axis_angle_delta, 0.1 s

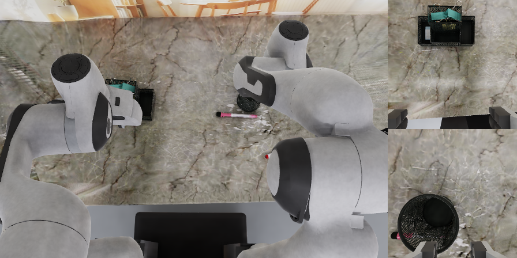R 534 -224 151, -1 1 -100, 0 -100 -1, 31. L 343 226 289, -2 3 -100, -1 -100 -3, 74. Camera 48 -7 1126, 32 1 -95, 3 -100 0

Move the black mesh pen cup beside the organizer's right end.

right position: 0.8 -0.5 -0.4; rotation: -0.45 -0.54 0.71 1.1; gripper: 3.2
left position: -1.4 -0.4 0.3; rotation: -0.99 -0.10 -0.03 1.5; gripper: 7.8
